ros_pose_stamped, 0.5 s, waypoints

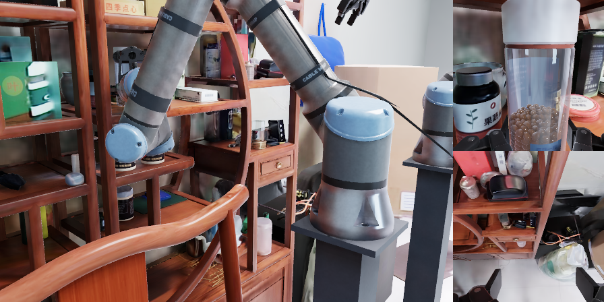R 374 -375 415, 49 -2 -87, -3 -100 1, 88. L 683 318 212, 88 -46 -13, -47 -88 0, 63. Camera -292 985 311, 65 -73 -23, -75 -67 0
right_pose: {position: {x: 0.3737, y: -0.3750, z: 0.4149}, orientation: {x: 0.967, y: -0.011, z: 0.254, w: 0.010}}
right_gripper: {position: 0.0876}
left_pose: {position: {x: 0.6833, y: 0.3179, z: 0.2117}, orientation: {x: 0.728, y: -0.180, z: 0.642, w: 0.160}}
left_gripper: {position: 0.0634}

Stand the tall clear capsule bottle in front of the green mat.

left_pose: {position: {x: 0.5609, y: 0.3287, z: 0.2292}, orientation: {x: 0.748, y: -0.070, z: 0.658, w: 0.060}}
left_gripper: {position: 0.0225}
